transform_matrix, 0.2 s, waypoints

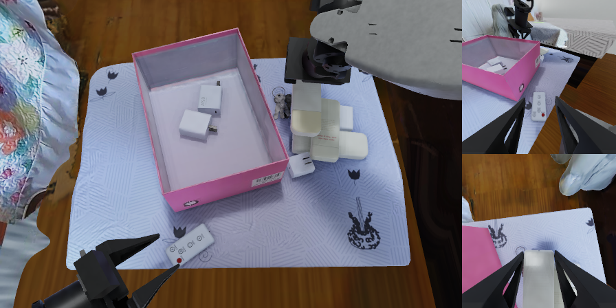R 669 -221 72, 45 -11 -89, -25 -97 -1, 53. L 379 72 90, 43 -83 -35, -89 -46 0, 50. Base. Camera 320 -25 551, 39 -5 -92, -16 -99 -1
right matrix: 0.858 -0.251 0.447 0.669 -0.226 -0.968 -0.111 -0.221 0.461 -0.006 -0.887 0.072; gripper: 0.053
left matrix: 0.165 -0.887 0.430 0.379 -0.310 -0.461 -0.831 0.072 0.936 0.004 -0.351 0.090; gripper: 0.050
base: 0.000 0.000 0.000

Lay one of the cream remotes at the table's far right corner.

right matrix: 0.880 -0.119 0.460 0.674 -0.108 -0.993 -0.049 -0.230 0.462 -0.007 -0.887 0.071; gripper: 0.012
left matrix: 0.165 -0.888 0.430 0.379 -0.311 -0.460 -0.831 0.072 0.936 0.003 -0.352 0.090; gripper: 0.052
